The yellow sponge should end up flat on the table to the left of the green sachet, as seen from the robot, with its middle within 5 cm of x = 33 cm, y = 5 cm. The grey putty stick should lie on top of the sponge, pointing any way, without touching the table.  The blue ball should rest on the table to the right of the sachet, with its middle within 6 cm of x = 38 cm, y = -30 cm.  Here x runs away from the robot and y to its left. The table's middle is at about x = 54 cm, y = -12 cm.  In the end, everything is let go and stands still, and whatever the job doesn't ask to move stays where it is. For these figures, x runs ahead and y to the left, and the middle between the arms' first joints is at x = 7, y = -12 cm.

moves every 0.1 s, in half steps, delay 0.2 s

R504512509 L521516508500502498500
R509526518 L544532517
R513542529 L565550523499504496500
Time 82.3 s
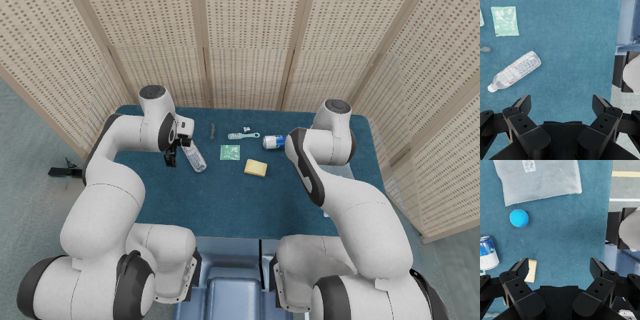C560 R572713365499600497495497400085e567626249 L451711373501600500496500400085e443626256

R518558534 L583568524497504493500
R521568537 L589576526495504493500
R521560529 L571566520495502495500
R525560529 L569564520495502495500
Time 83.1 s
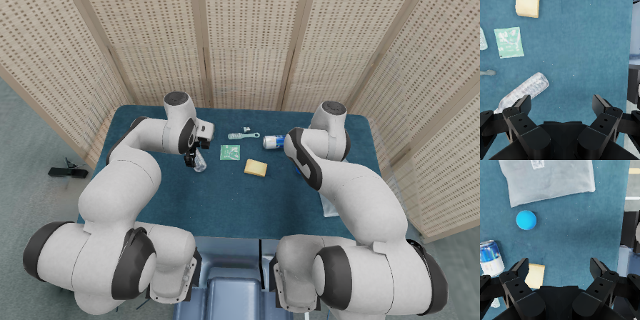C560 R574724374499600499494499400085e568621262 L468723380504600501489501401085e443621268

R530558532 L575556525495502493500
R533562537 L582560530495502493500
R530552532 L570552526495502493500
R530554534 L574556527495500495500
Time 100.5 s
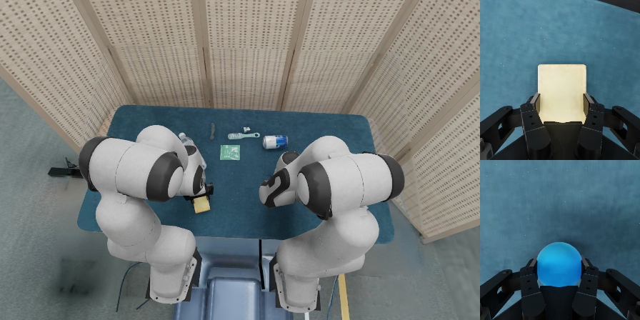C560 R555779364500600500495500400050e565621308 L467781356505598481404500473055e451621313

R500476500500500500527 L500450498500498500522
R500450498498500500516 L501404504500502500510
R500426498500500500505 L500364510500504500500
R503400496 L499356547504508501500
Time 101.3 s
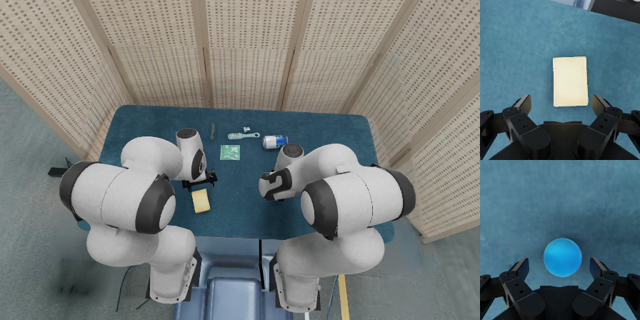C560 R555769366501600498493499400084e566619295 L469762365507598481403502477085e449618296

R520446482501496504500 L492502562495504505500
R526454483501498504500 L494510564493504505500
R534458482 L494510572493504505500
R544454484 L493504586495506505500
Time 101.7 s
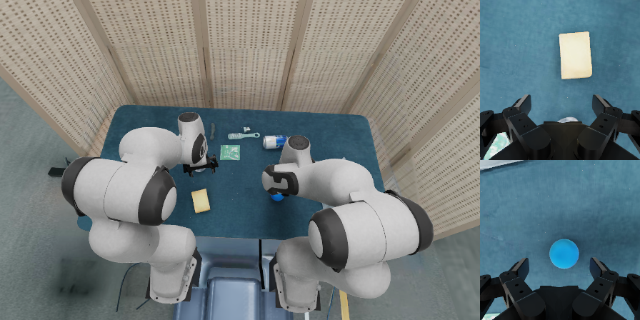C560 R558758366502600500494500400084e568618280 L470758378506598483402503481085e449618301

R538460485501496504500 L491500567495504505500
R541458488503496505500 L490500571495506505500
R541456488504496503500 L491498576495506507500
R547454489 L491496586495508507500
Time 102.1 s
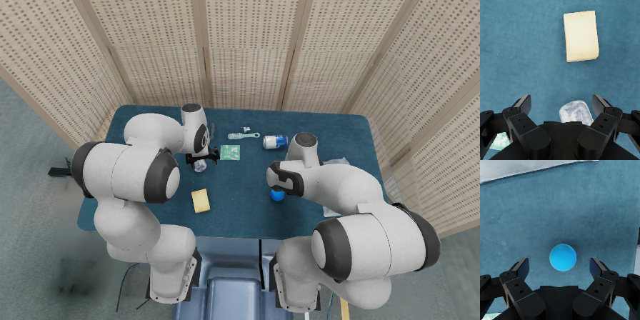C560 R563753366501600499493499400084e569618274 L472759389506598483402503483085e449620312

R539460489 L491496567495506505500
R534464490502494500500 L490498571495506505500
R531468490502494500500 L489498577496508507500
R531468488500494500500 L489496588496508507500
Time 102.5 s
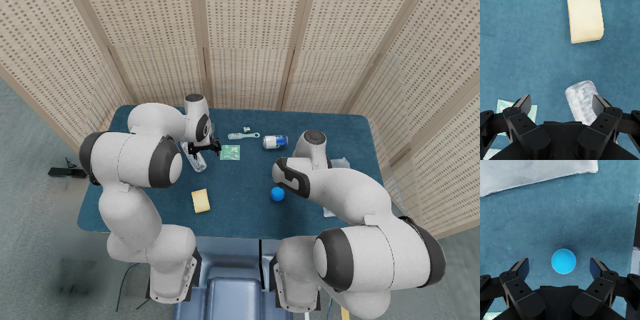C560 R567749366500600500492500400084e569619269 L473759400506598482401503485085e449623321

R527474489500494500500 L488496569496506507500
R520478490502494500500 L488496573496508507500
R514484489502494500500 L487496577496508507500
R511488488502494500500 L489494589496510507500
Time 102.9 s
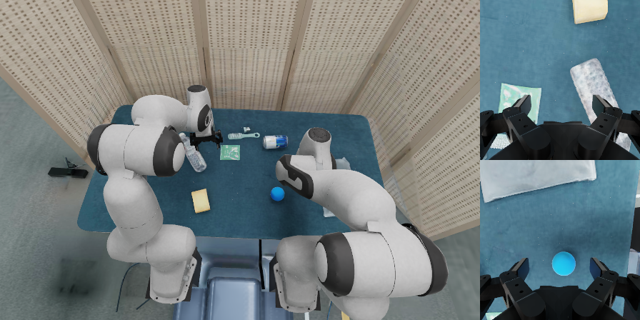C560 R570746366500600499492499400084e570619267 L474759412506598481401503487085e449627329

R511488488500494500500 L488494571496508507500
R511488488 L489494575496508507500
R511488488 L488496579498508508500
R511488488 L488494591498510510500
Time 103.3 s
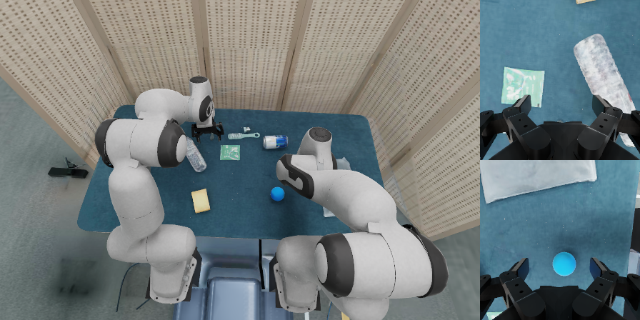C560 R571746366500600500492500400084e569620267 L475759423506598481401504490085e449632337

R511488488 L486492571498508510500
R510488490 L489492575498508510500
R508490491 L490492582498508510500
R506492491 L492490592498510510500
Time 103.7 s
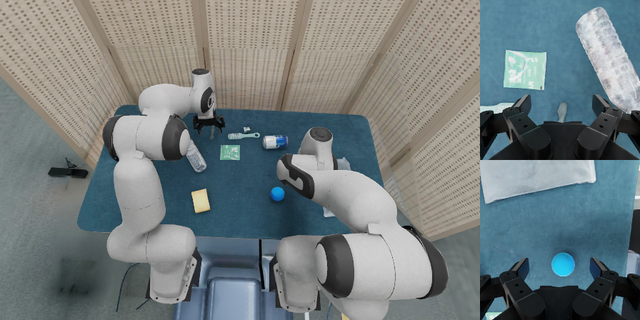C560 R571745366500600499493499400084e569620266 L475760434506598481400504493085e449638345

R506494491 L492490574498508510500
R506494491 L491504576498508510500
R506494491 L492514572500508512500
R506494491 L494516570500508512500
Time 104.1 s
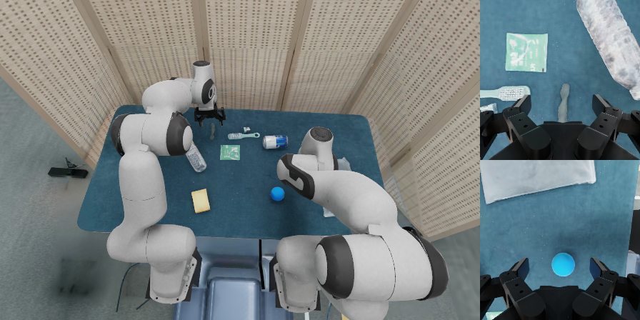C560 R571745366500600499493499400084e569620266 L476760445506598480400505496085e449645352

R506494491 L495514566500508512500
R504494491 L495506548500508512500
R502496492 L491508533499508514500
R499498494 L490508520499506514500
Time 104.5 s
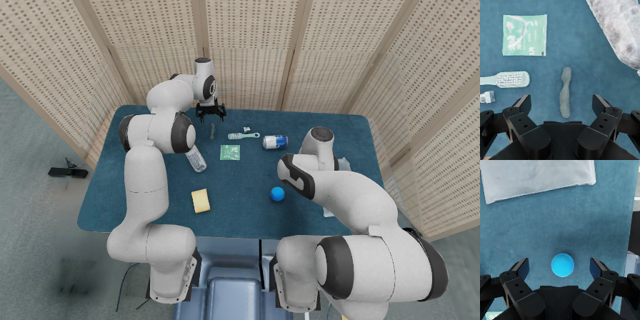C560 R572745365500600499495499400084e569620265 L476764454506598480400506498085e449654359

R497502493 L489508512499506514500
R497504493 L488506510499506514500
R497504493 L488504508501506515500
R497504493 L488502508501506515500
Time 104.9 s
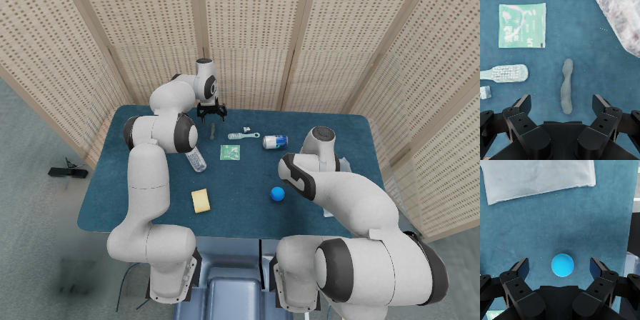C560 R572744365500600500495500400084e569620264 L477768457506598479400506499085e450659362

R497504493 L488500510501506515500
R497504493 L488500510502506513500
R497504495 L488496510504506513500
R497502495 L488492510504506513500
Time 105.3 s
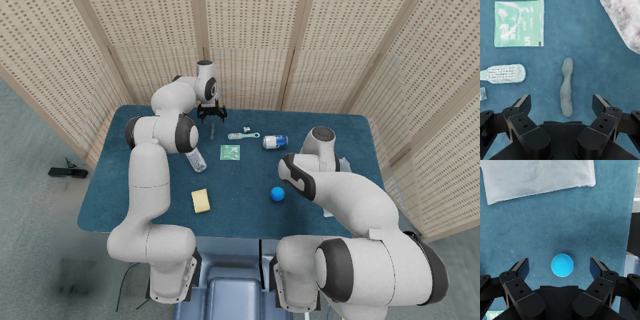C560 R572744365500600499495499400084e569620264 L477771457506598479400506499085e450661363

R496502497 L488488510504506513500
L488484510504504513500
L488484510504504513500
L488486510504504513500
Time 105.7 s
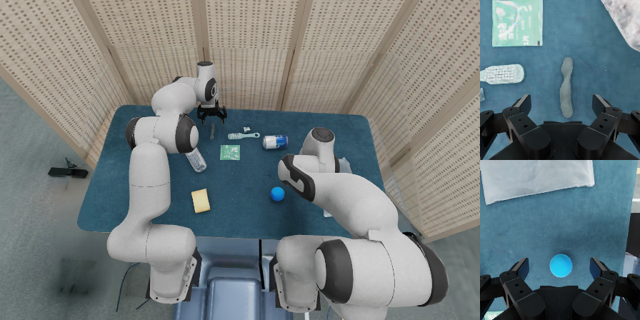C560 R572744364501600499495499400084e569620264 L477772457506597478400506500085e450661363

L488486508504504513500
L488486508504504513500
L488486508504504513500
L488486508504504513500
L488486508504504513500
L493486507502504511500
L497488504500502508500
L498490498
